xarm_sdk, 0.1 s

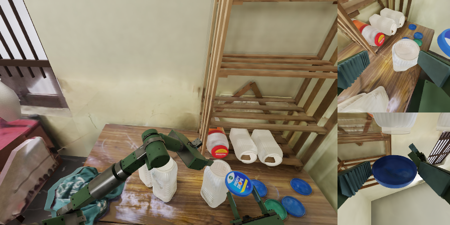R 437 -248 267, 92 21 34, -22 98 -1, 84. L 577 -133 301, 35 -66 -66, -89 -46 0, 86. Base. Camera 133 1 806, 83 0 -56, 0 -100 -1
right.set_servo_cartesian([437.3, -248.4, 266.5, -2.3, 70.0, 10.5])
right.set_gripper_position(835)
left.set_servo_cartesian([577.4, -133.4, 301.3, 179.8, -48.5, -62.2])
left.set_gripper_position(850)
base.move(0.0, 0.0, 0.0)

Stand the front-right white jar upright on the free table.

right.set_servo_cartesian([466.6, -241.6, 261.9, -2.2, 70.6, 10.5])
right.set_gripper_position(727)
left.set_servo_cartesian([566.3, -105.9, 308.1, 179.8, -48.5, -62.2])
left.set_gripper_position(849)
